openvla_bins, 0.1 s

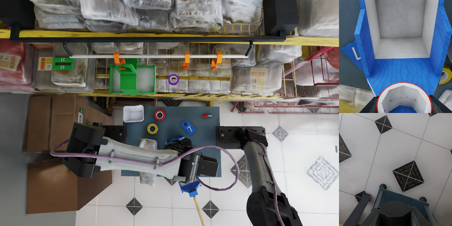R 178 564 602, 11 37 92, -95 32 -2, 22. L 31 132 669, -4 -5 100, -95 32 -2, 36. Camera 775, -2 -13 -99

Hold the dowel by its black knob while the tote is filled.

128 128 127 128 128 128 57 128 128 128 128 128 128 0
